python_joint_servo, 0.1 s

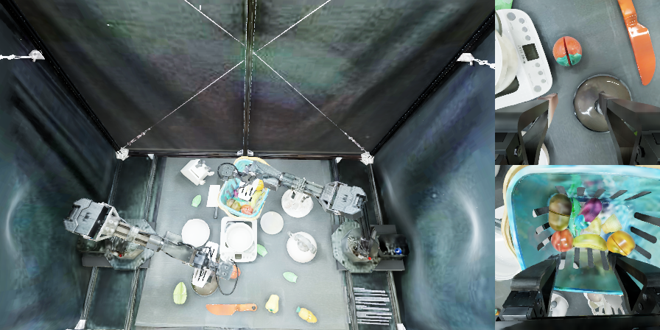R joints -26 26 -17 3 74 -7, 198 -14 136, 0 12 -99, 95 -31 -4, 65. L joints -16 -3 31 1 41 1, -101 110 106, -9 -32 -94, -95 31 -1, 45. Camera -211 11 1255, 43 -2 -90, 1 -100 2
right.servo_j([-0.448, 0.452, -0.290, 0.060, 1.289, -0.129])
right.gripper.move(0.065)
left.servo_j([-0.275, -0.052, 0.541, 0.010, 0.713, 0.018])
left.gripper.move(0.045)

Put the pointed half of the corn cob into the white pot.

right.servo_j([-0.462, 0.444, -0.223, 0.050, 1.205, -0.111])
left.servo_j([-0.330, -0.085, 0.666, 0.010, 0.553, -0.006])
left.gripper.move(0.046)
